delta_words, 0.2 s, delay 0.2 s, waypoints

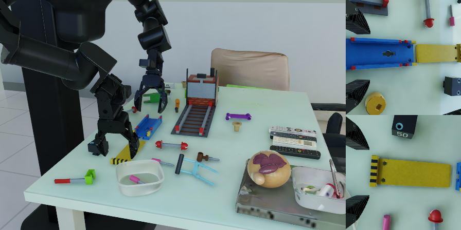R -177 511 931, 3 98 20, 98 1 -19, 83. L -102 493 1271, -12 87 -49, -96 2 28, 83. Camera 556, 0 37 93, 100 0 0

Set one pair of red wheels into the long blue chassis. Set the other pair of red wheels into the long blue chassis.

R right 21 up 11 away 14 tipnear 2 ccw 11 close 47 L left 29 up 27 away 43 tipnear 3 cw 8 tipright 5 close 48
